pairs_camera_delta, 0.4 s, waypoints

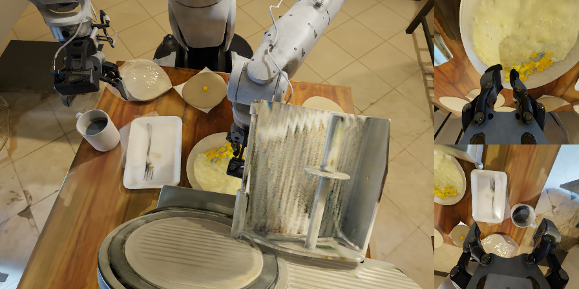R -268 -93 594, 7 81 58, -99 13 -6, 119. L 67 23 692, -3 55 83, -96 -24 12, 15. Camera 664, 0 -45 -89

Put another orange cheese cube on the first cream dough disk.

R: rotation rx=+0.0 ry=+0.1 rz=+0.0 grip=+1 | L: position x=+2 y=+9 z=+13 rotation rx=+0.0 ry=+0.0 rz=-0.1 grip=+1
